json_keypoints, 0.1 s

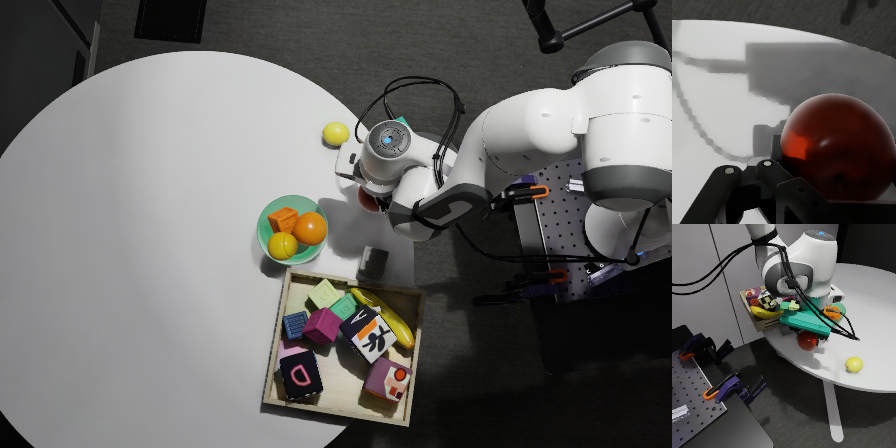R 498 -145 62, 2 1 -100, -40 92 0, 72. Camera 629 231 1488, -3 -22 -97, -99 13 0
{"arm": {"points": [495.0, -146.4, 181.6, 516.3, -187.7, 61.8, 479.4, -103.2, 61.5]}}

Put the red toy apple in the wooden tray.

{"arm": {"points": [504.6, -95.5, 248.0, 515.6, -119.4, 128.0, 495.1, -71.1, 128.0]}}
